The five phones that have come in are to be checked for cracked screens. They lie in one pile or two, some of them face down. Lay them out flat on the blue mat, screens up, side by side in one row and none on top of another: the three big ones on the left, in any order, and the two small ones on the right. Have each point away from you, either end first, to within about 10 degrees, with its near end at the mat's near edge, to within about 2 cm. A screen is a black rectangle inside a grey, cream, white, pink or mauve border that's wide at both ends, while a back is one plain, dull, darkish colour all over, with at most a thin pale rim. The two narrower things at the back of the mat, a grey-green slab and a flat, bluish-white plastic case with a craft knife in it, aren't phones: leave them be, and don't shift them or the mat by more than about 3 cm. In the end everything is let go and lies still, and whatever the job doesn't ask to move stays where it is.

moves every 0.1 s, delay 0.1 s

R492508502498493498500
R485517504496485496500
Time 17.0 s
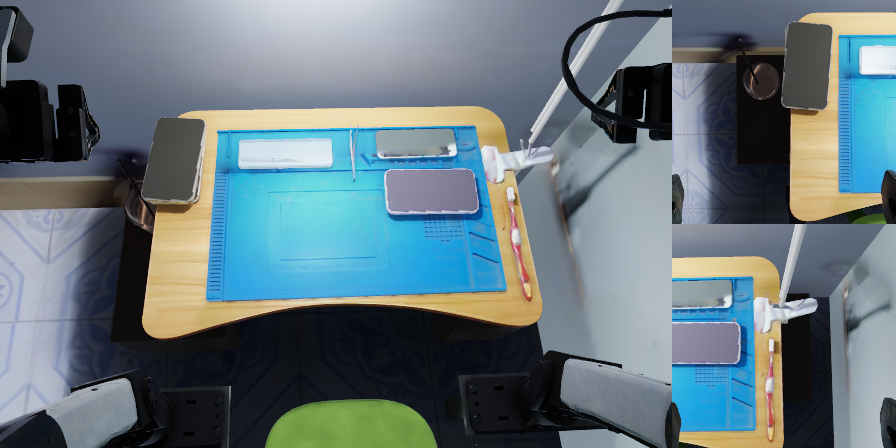C567 R586608325499587549600499504098 L431611319501590545600496506098

R479525505495479494500
R477528506494476493500
R476527507495474493500
R477526508495474493500
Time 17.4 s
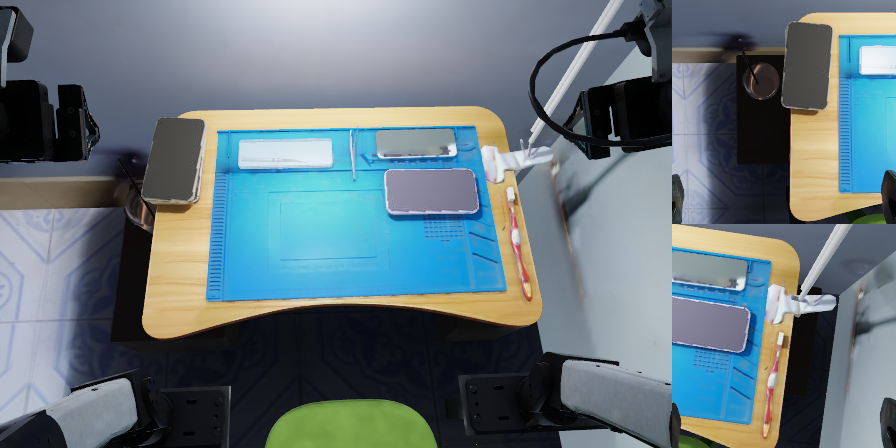C567 R580616326493590543597495526098 L431611319501590545600496506098

R476526507495474493500
R476526507495474493500
R476526506495473493500
R477527505495473493500
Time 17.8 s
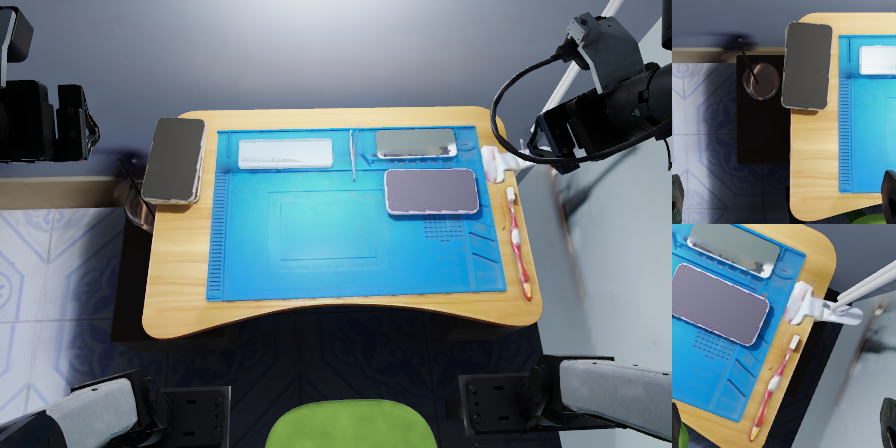C567 R572624328489593535586491550098 L431611319501590545600496506098

R477527505495473493500
R476528504494473493500
R476528504494473493500
R477528503494474492500
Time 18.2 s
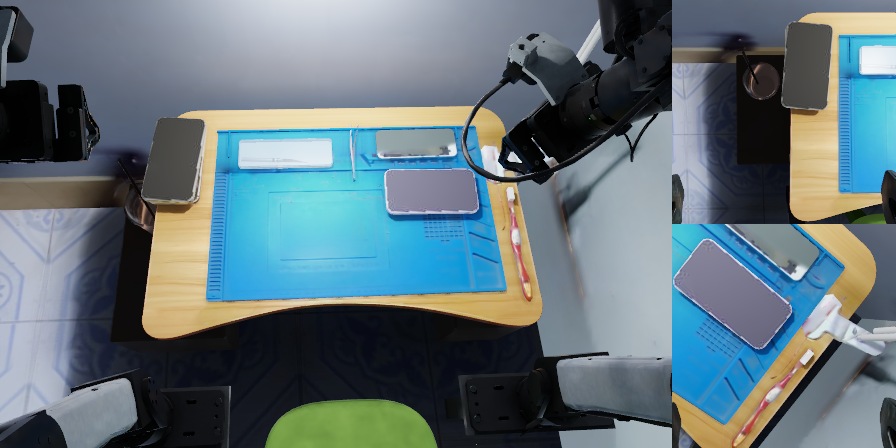C567 R566631331487595528572490568098 L431611319501590545600496506098

R478529502494474492500
R479529502494474492500
R479529502493474492500
R479529501493473492500
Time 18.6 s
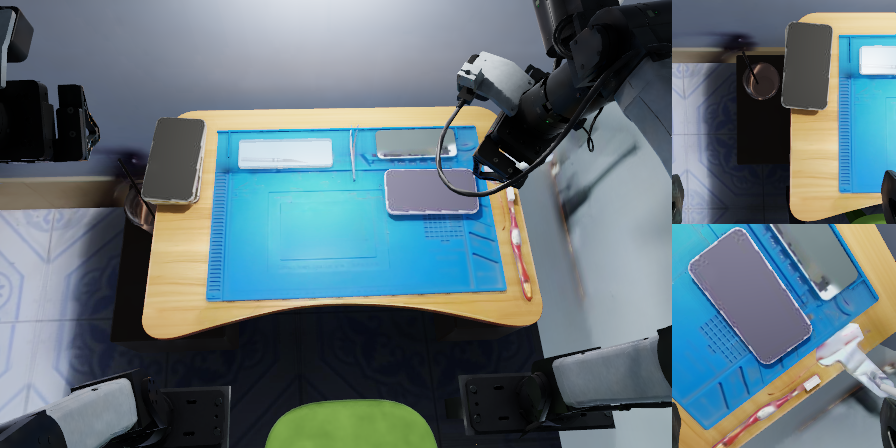C567 R557641333487597518549490586098 L431611319501590545600496506098

R479528501493473492500
R479526502493473493500
R480524503494474493500
R481521503495476494500
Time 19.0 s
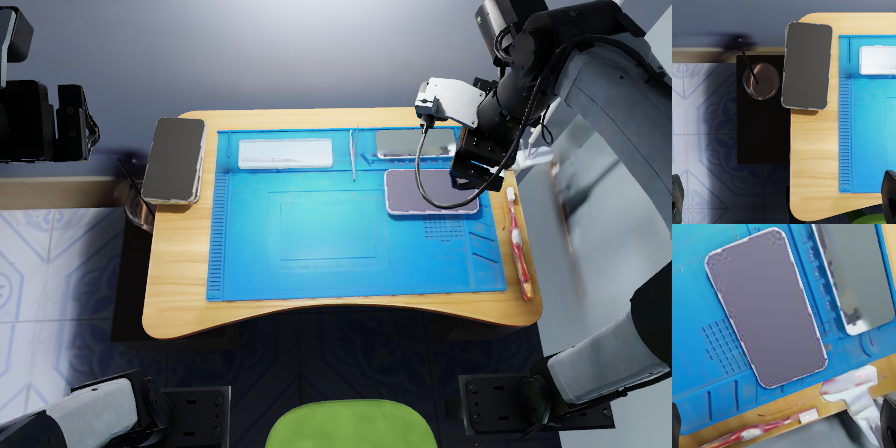C567 R551650335490599510528493596098 L431611319501590545600496506098

R485516501496480495500
R490514499497484496500
R494512499497488496500
R495512498497491497500
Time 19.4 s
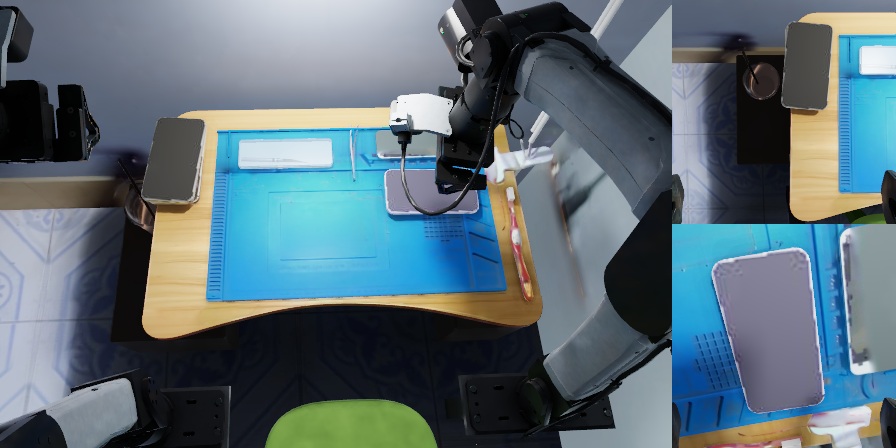C567 R546656336493600506509495599098 L431611319501590545600496506098

R496512497496492497500
R496511496496493497500
R497511495496493497500
R497511495496494497500
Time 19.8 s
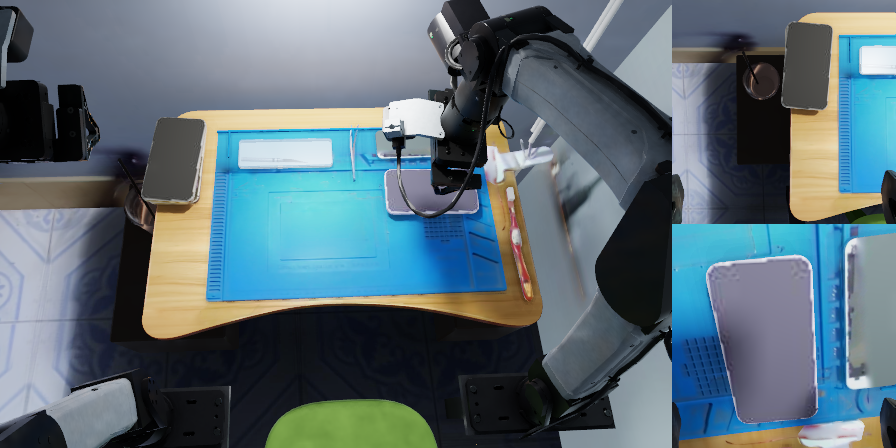C567 R545659337494600505504496600098 L431611319501590545600496506098

R497511494496494497500
R498510493496495497500
R499508492496496498500
R501507491495497498500
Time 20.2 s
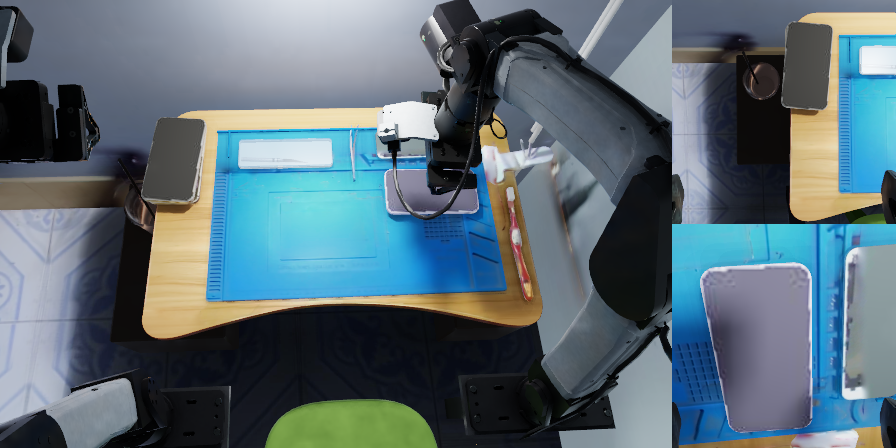C567 R544660338494600505500495600098 L431611319501590545600496506098

R502506490495498498500
R502506490495498498500
R502506490495498498500
R502506490494498498500
R502506489494498497500
R502506489494498497500
R502506489494498498500
R502505489495498498500
R502505489495498498500
R502505489495498498500
R502505489495498498500
R502505490495498498500
R502504490495498498500
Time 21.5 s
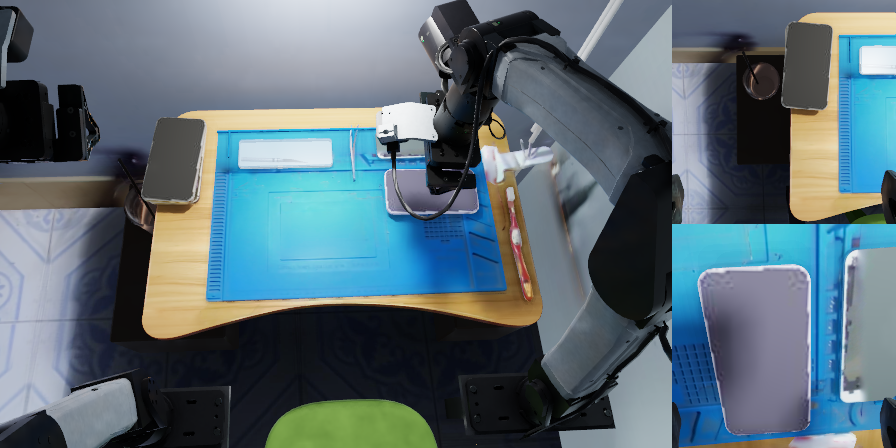C567 R544661338494600505499495600098 L431611319501590545600496506098

R501503491495499498500
R501503492495499498500
R501503492496499498500
R501502494496499498500
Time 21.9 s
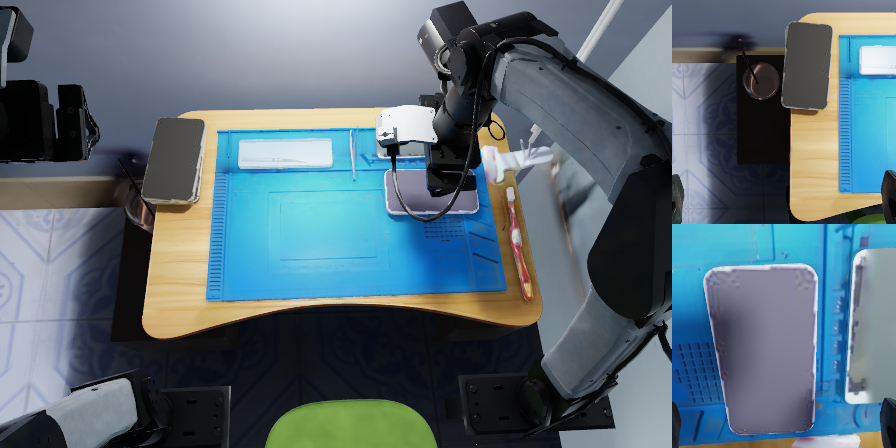C567 R544661337495600504499496600098 L431611319501590545600496506098

R501501494497499499500
R502501494497499499500
R502501494497499499500
R501501494497499499500
R501501494497500499500
R501501494497500499500
R502504494497500499500
R502507493497500499500
R502509493497500499500
R501509495
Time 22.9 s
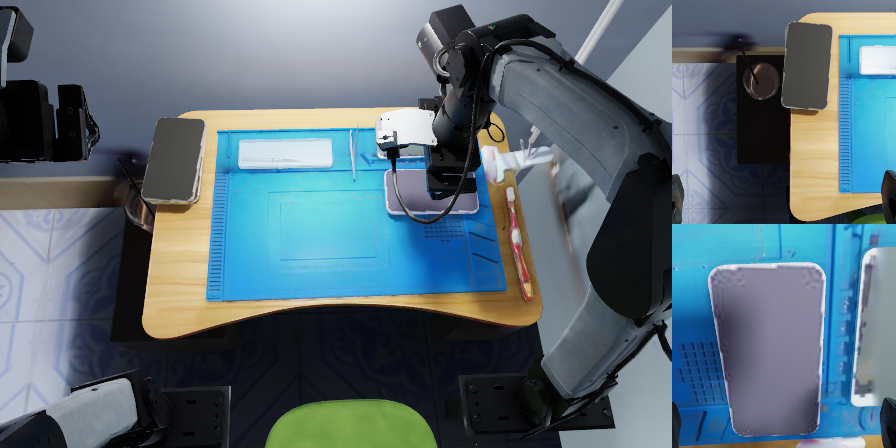C567 R544663336496600502498498600098 L431611319501590545600496506098

R500509497
R500508498
R500509497
R500509497
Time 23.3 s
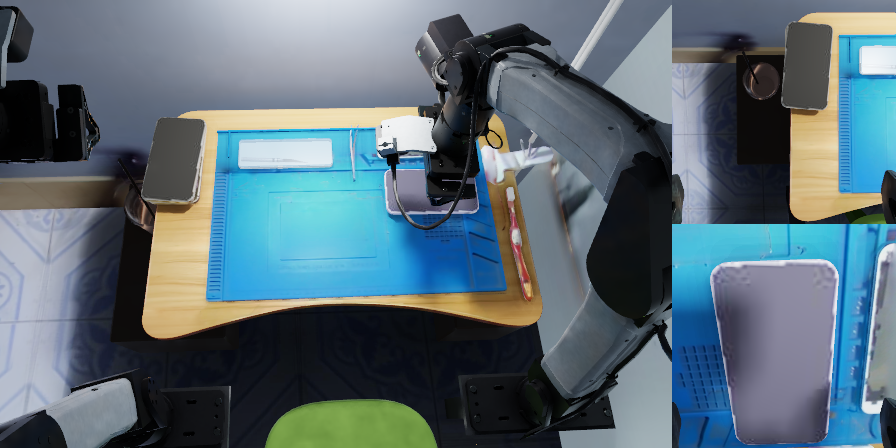C567 R544665335496600501498498600098 L431611319501590545600496506098

R500509497
R499508498
R499508498
R499508498
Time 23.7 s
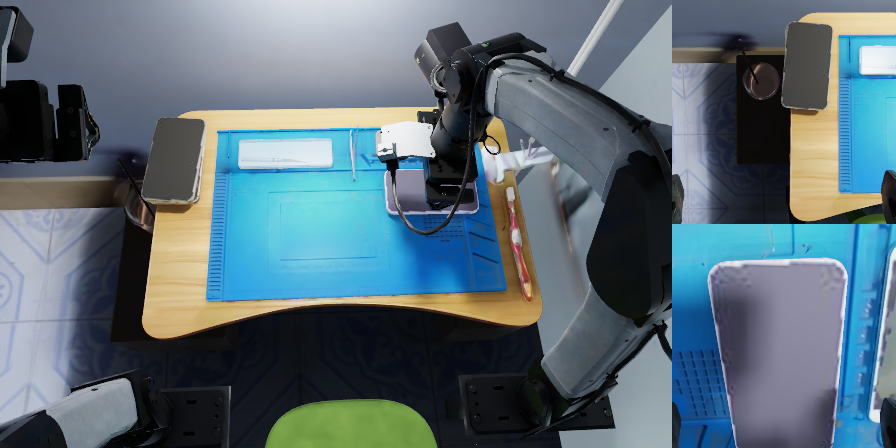C567 R545668335496600502498498600098 L431611319501590545600496506098

R500509497
R499509498
R499509498
R499509498
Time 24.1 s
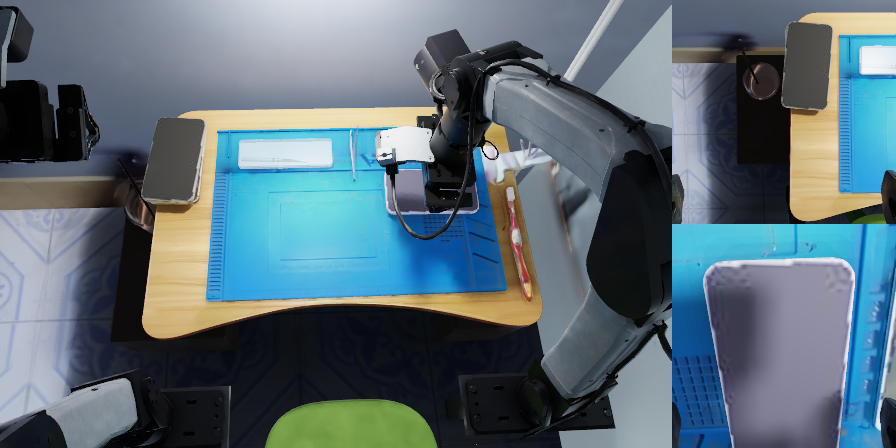C567 R545670335496600502498498600098 L431611319501590545600496506098

R499510498
R499510497
R499511498
R499512498
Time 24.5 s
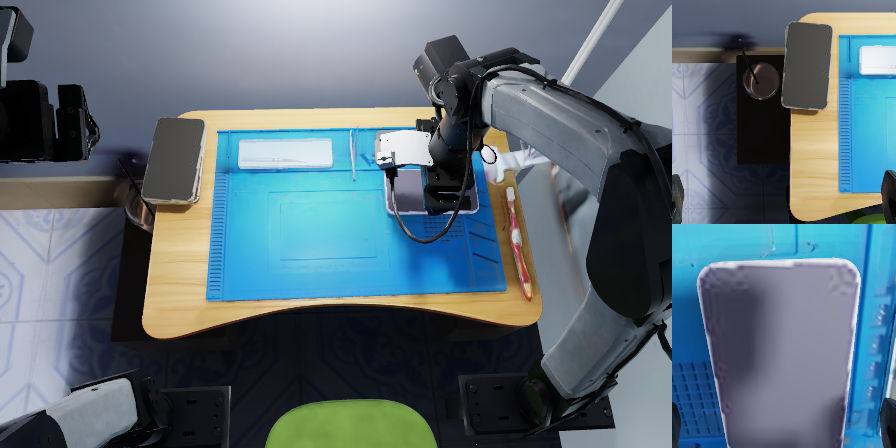C567 R545673335496600502498498600098 L431611319501590545600496506098

R499511498
R499511498
R499511498
R499509498
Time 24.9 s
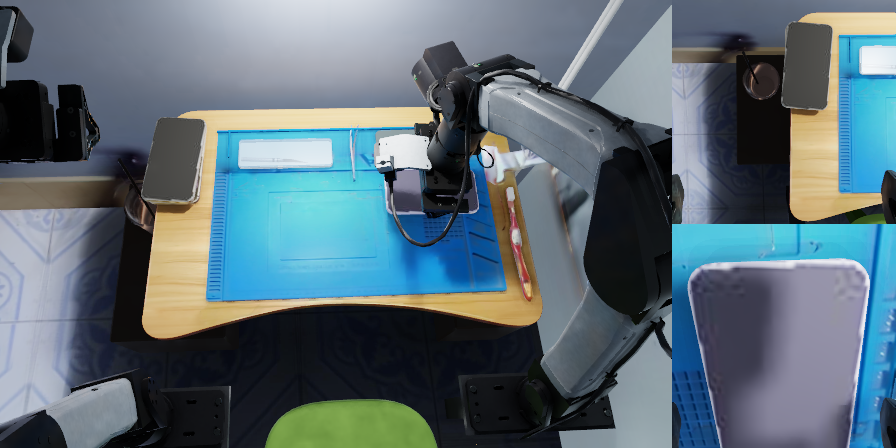C567 R545675335496600502498498600098 L431611319501590545600496506098

R499509498
R499509499
R499510499
R499511499
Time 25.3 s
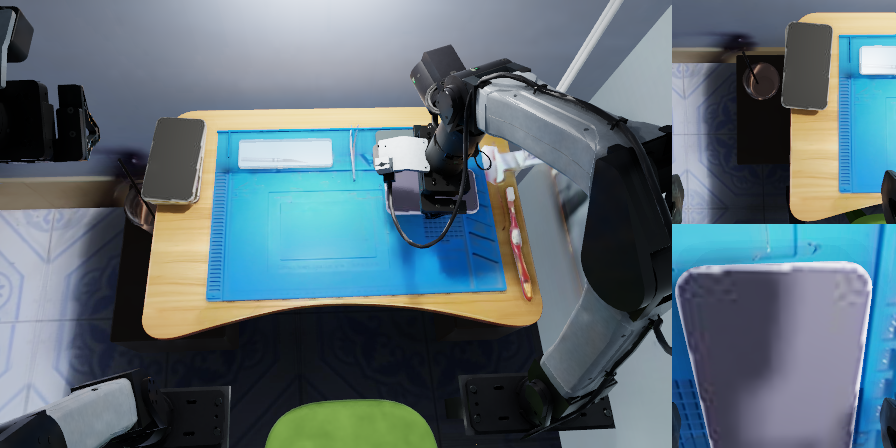C567 R544677335495600502498497600098 L431611319501590545600496506098

R499509498
R499506498
R499504497
R500503497
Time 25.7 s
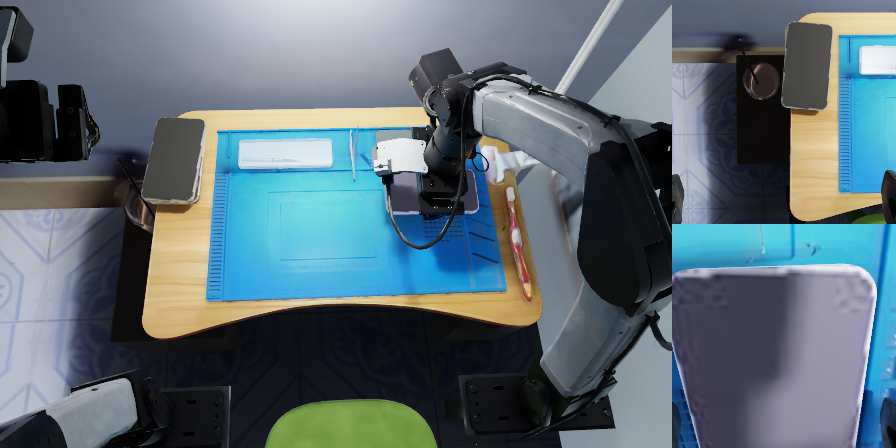C567 R544679336495600502498497600098 L431611319501590545600496506098

R500503497
R500503497
R500503496
R500503497
R500503497
R500503497
R500503497
R500503497
R500503497
R500501497
R500500497
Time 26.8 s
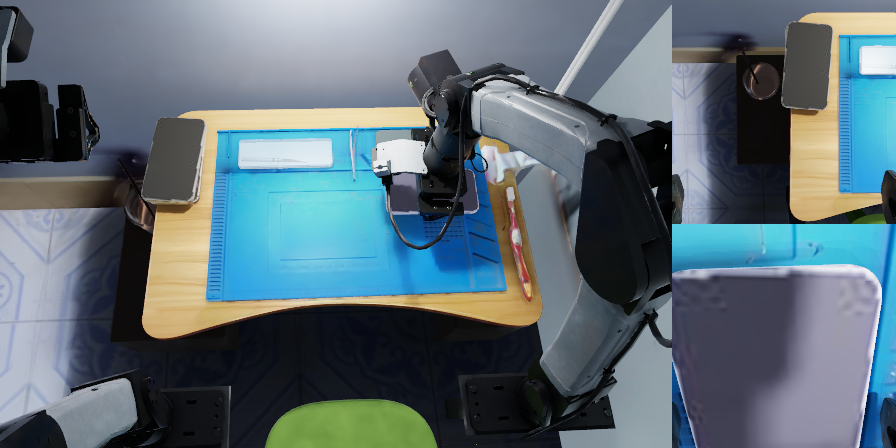C567 R544679335496600502498498600098 L431611319501590545600496506098

R500500498
R500500498
R500500498
R500500498
R500500498
R500500498
R500500498
R500500498
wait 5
